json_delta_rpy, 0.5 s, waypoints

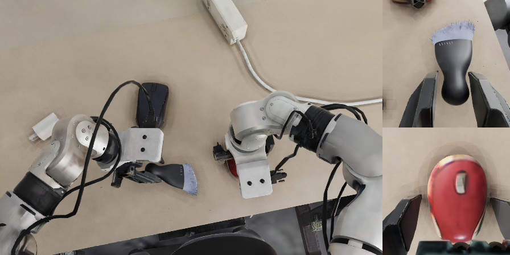R 253 -76 16, -4 -1 -100, -8 100 -1, 68. L 235 73 58, -23 -62 -75, -97 22 10, 29. Camera 73 33 934, 25 -3 -97, -11 -99 0

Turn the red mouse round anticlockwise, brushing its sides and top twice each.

{"right": {"position": {"x": 7.2, "y": 0.9, "z": 32.0}, "rotation": {"roll": 0.7, "pitch": -3.6, "yaw": -0.3}, "grip": 0.35}, "left": {"position": {"x": 0.0, "y": 0.3, "z": 0.0}, "grip": 0.00}}
